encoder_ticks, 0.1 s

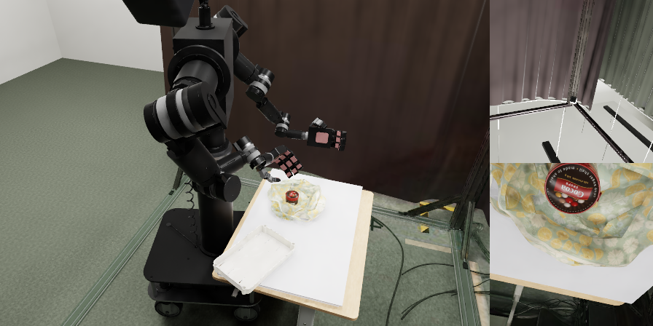R joints 114 -109 -145 -56 -134 -22 90, 375 94 145, -14 26 -96, 88 47 -1, 80, tips -29 90 162, -6 172 196, -11 197 172, -8 217 144. L joints 45 82 134 -12 -17 64 39, 610 337 278, 44 -13 89, -58 71 39, 80, tips -26 -97 160, -6 -180 187, -13 -203 162, -12 -221 133. Torso joints 11. Base. Camera 290 -1392 1244, -6 82 -56, 100 7 0
3341,812,396,1413,525,1794,3074,80,-29,90,162,-6,172,196,-11,197,172,-8,217,144,2563,2983,3569,1914,1860,2780,2486,80,-26,-97,160,-6,-180,187,-13,-203,162,-12,-221,133,11,0,0,2048

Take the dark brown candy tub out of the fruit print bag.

3348,815,384,1421,541,1806,3074,79,-29,90,162,-6,172,196,-11,197,172,-9,216,144,2563,2983,3569,1914,1860,2780,2486,80,-25,-97,159,-5,-180,187,-13,-203,162,-11,-222,133,11,0,0,2048
